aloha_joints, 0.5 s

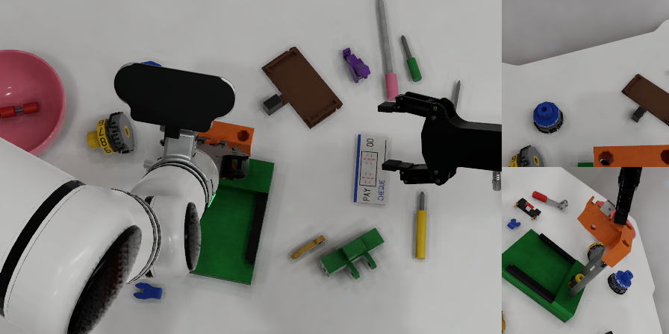R joints 69 79 -65 63 -90 -80 -22, 393 -173 175, 35 77 -53, 80 4 60, 62. L joints -133 -93 36 -102 -29 16 11, 393 27 188, 48 -14 -87, -27 -96 1, 18. Camera 102 9 1035, 30 -3 -95, -9 -100 0
[-2.314, -1.623, 0.623, -1.778, -0.501, 0.285, 0.200, 0.29, 1.210, 1.379, -1.141, 1.097, -1.565, -1.397, -0.388, 1.00]

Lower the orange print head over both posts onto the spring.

[-2.268, -1.660, 0.611, -1.756, -0.482, 0.324, 0.191, 0.00, 1.210, 1.379, -1.141, 1.097, -1.565, -1.397, -0.388, 1.00]
